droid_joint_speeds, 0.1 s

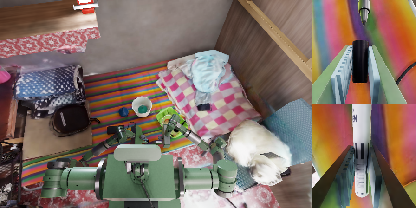R joints 137 -75 -144 -98 52 107 -29, 336 -137 37, 0 10 -100, 100 2 0, 14. L joints -99 -86 147 -110 -27 79 26, 336 -1 40, 1 -59 -81, -100 -3 0, 17. Camera -117 -45 1359, 51 -2 -86, 0 -100 2

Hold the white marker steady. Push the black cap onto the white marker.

[-0.04, -0.02, 0.09, 0.00, -0.05, 0.06, -0.05, 1.00, 0.10, -0.15, -0.06, -0.01, 0.07, 0.10, 0.10, 1.00]
